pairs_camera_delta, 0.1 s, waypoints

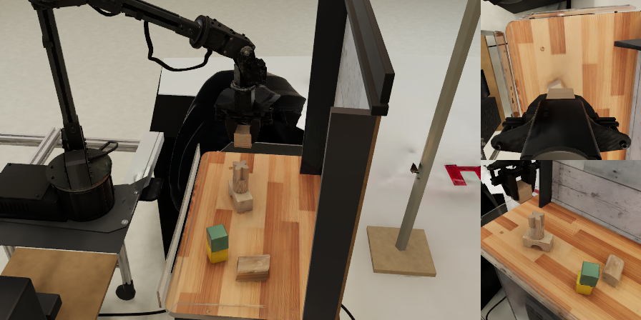R 6 -46 860, 1 80 61, 99 9 -13, 29. Camera 613, 1 -79 -61

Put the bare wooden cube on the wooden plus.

position x=-1 y=+0 z=-9 rotation rx=+0.2 ry=+0.3 rz=+0.3 grip=-13
